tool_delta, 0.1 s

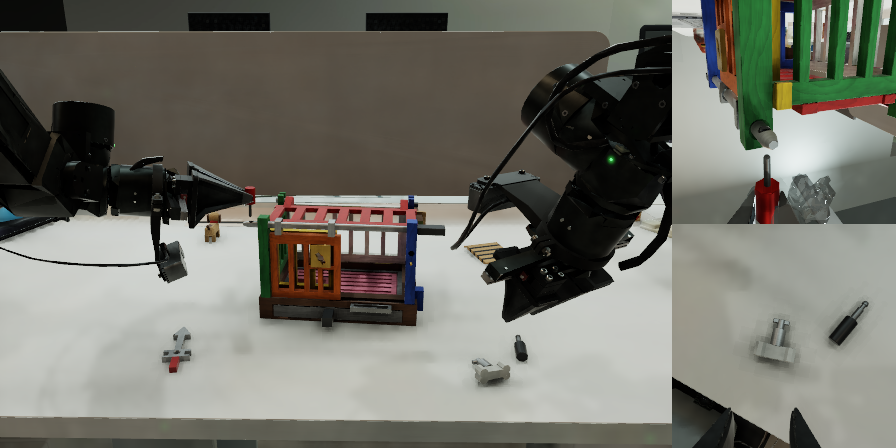R 176 246 476, -22 89 40, 87 0 48, 30. L -112 182 643, 94 14 30, -31 -1 95, 11. Camera 343, 0 32 95, 100 0 0

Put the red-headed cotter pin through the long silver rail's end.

R500500500500500500499 L505499501500500498489
